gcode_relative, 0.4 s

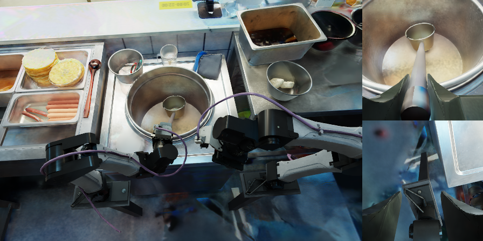R 43 -140 475, 8 35 -93, 96 -27 -1, 54. L 215 76 341, 96 -16 -23, -17 -98 -5, 24. Camera -171 20 1152, 48 -2 -88, -6 -100 -2

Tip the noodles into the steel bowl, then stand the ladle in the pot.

T1 G91 G1 X0.0 Y0.0 Z0.0 A0.0 B0.0 C0.0 S55.6
T2 G91 G1 X-0.6 Y0.5 Z0.8 A-0.1 B-0.4 C0.3 S0.0
